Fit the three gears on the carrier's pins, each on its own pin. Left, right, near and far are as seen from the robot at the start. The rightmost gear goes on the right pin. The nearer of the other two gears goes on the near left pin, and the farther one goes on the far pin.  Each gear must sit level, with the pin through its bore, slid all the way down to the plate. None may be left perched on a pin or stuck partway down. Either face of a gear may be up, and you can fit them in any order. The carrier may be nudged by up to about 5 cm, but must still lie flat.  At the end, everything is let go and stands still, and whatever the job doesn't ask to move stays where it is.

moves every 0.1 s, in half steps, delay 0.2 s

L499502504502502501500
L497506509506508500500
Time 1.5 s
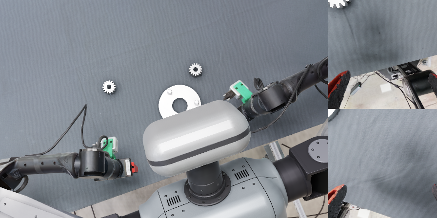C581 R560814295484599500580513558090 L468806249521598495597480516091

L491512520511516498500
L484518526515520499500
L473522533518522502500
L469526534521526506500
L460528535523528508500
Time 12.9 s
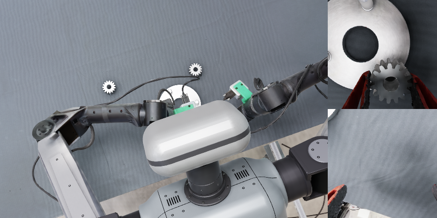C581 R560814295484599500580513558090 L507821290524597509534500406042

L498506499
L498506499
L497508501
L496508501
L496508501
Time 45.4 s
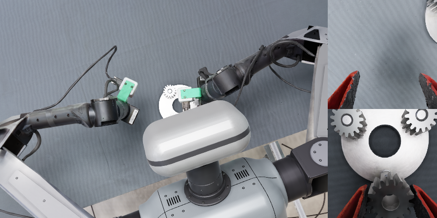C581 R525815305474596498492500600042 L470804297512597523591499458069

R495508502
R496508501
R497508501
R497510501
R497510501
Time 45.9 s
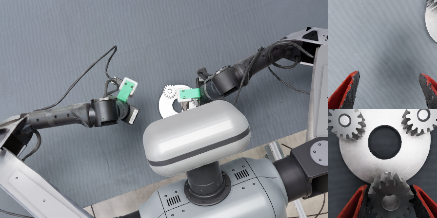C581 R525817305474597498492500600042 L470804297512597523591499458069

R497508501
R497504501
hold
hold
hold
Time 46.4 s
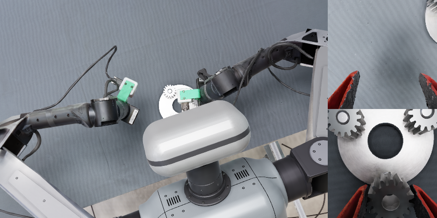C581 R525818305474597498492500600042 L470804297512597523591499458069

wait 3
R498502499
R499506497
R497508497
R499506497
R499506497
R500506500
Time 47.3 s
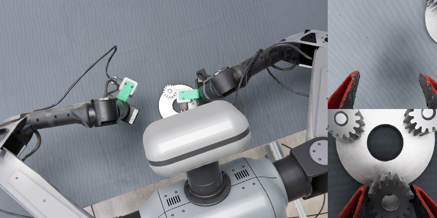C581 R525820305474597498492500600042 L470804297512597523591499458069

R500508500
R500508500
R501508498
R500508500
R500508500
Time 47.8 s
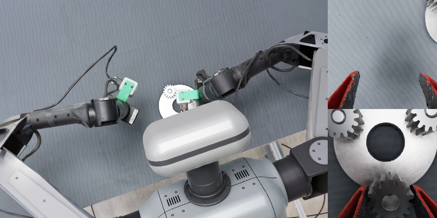C581 R525821305475597498492500600042 L470804297512597523591499458069

R500508500
R500508500
R500508500
R500510500
R500510500
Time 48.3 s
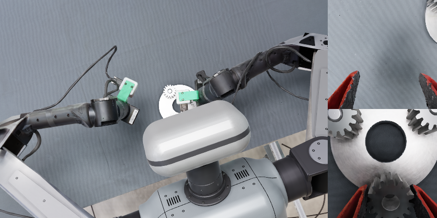C581 R525823305475597498492500600042 L470804297512597523591499458069

R500508500
R500508500
R500508500
R500508500
R500508500
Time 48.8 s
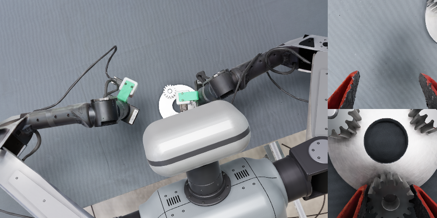C581 R525825305475597498492500600042 L470804297512597523591499458069

R500510500
R500508500
R500504500
hold
hold
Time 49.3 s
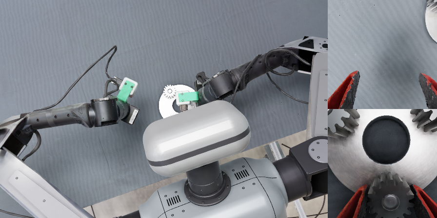C581 R525827305475597498492500600042 L470804297512597523591499458069

hold
R500502500500502500528
R500502500500502500528
R501502498500500500523
R501500498498500499505
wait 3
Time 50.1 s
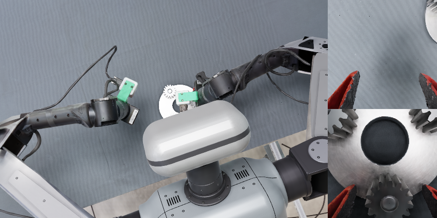C581 R524827306474597499492499600068 L470804297512597523591499458069

R500474500
R500448500
R513418505
R531404509
R528438512
R514476514
R508496503
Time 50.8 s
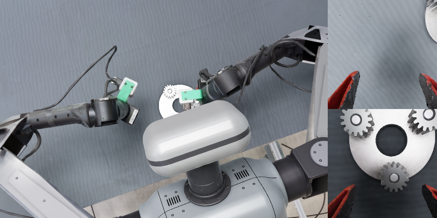C581 R527811306474596497492500600068 L470804297512597523591499458069

R504498499
hold
hold
hold
hold
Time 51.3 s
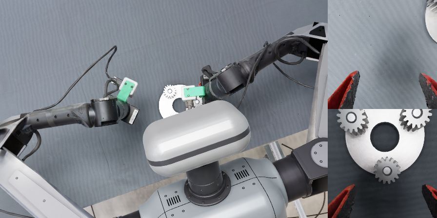C581 R528811306474597498492500600068 L470804297512597523591499458069

hold
hold
hold
hold
hold
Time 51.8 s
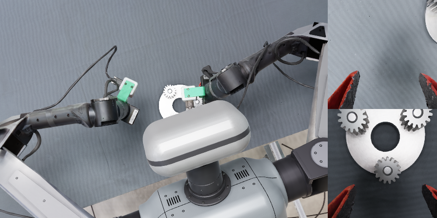C581 R528811306474597498492500600068 L470804297512597523591499458069

hold
hold
hold
hold
hold
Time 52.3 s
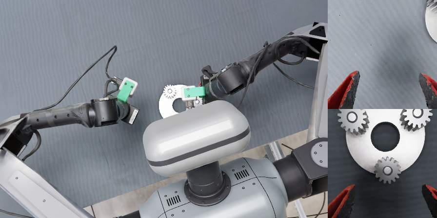C581 R528811305474597498492500600068 L470804297512597523591499458069

done
